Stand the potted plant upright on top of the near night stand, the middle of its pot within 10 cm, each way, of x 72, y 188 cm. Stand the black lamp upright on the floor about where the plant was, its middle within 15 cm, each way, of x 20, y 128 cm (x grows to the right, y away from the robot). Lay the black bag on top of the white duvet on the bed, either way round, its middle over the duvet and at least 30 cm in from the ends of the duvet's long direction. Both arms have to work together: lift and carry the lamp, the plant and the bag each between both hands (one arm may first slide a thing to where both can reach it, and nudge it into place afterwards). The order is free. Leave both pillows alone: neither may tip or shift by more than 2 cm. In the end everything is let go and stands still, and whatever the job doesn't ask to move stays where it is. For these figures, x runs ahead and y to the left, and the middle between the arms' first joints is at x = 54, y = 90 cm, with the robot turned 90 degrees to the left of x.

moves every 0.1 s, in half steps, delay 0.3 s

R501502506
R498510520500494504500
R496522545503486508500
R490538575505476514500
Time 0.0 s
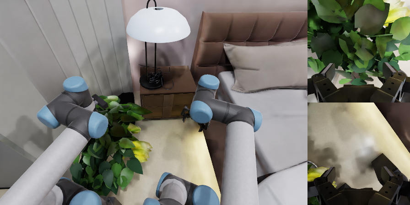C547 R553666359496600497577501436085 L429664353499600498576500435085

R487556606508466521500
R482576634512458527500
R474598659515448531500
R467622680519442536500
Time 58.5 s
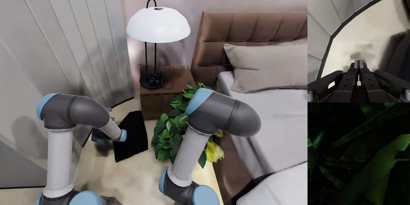C547 R591739415492599513593512465001 L408750431491582556599513496001

L488502495502508504499
L492504497
L496506496
L496506496
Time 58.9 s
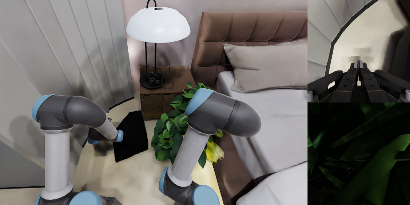C547 R591739415492599513593512465001 L405748431495580559598517486001

L498506498
L498504498
hold
hold
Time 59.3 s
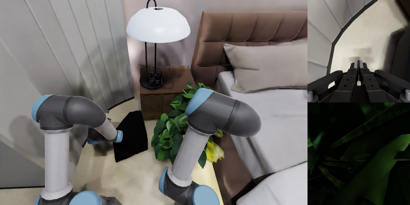C547 R591739415492599513593512465001 L404749431494580560597517486001

hold
L502500500500502500499
L502504496500508502499
L501510492500516504499
L501514484501524506499
L500520476503534508499
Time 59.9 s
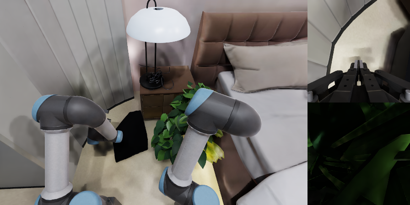C547 R591739415492599513593512465001 L404749430495580559597517485001

L501524470503544512499
L501528462507554513499
L502530456510562517499
L504528449512568519499
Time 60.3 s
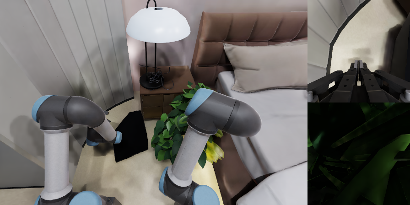C547 R591739415492599513593512465001 L404751428499580560595520475001

L505526443516572521499
L507524439520574524499
L508520435524576526499
L510516431528576526499
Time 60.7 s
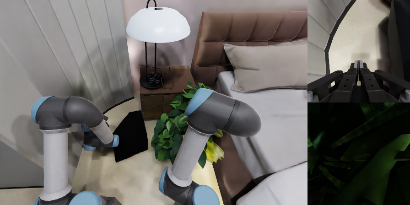C547 R591739415492599513593512465001 L404754424508578562585526455001

L512510429530576527499
L514506429532574527499
L514502431534570527499
L514498433536564527499
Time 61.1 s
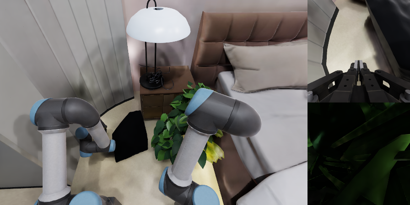C547 R591739415492599513593512465001 L405757416520574564564539434001

L515494436534558525499
L513492443532552523499
L512492449530544519499
L508492459525534516499
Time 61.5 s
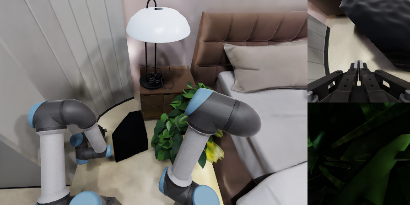C547 R591739415492599513593512465001 L407758407533567566535557425001

L507494469519524512499
L504496482513516507499
L503498490506510505499
L501498494502504502499
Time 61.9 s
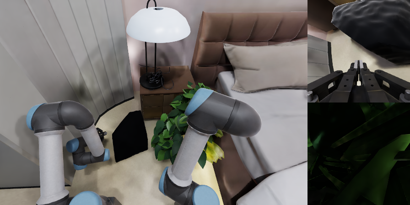C547 R591739415492599513593512465001 L408757402539563567518566428001

hold
hold
hold
R494502505502496498499
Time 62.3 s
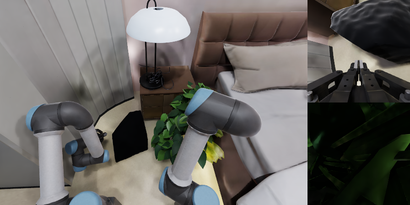C547 R591739415492599513593512465001 L409757400541561568513570429001

R478504520510484497499
R453508540520466494499
R421512563531444491499
R387512582543424486499
R356510593553408481499
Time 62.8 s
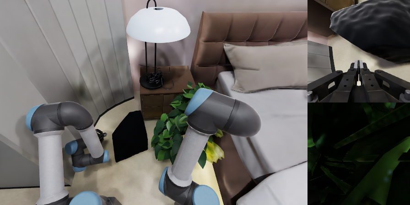C547 R590739415493599514594511467001 L409757399541561567513569429001

R327504593560396477499
R309498587566388472499
R298490574568386470499
R298484556565392468499
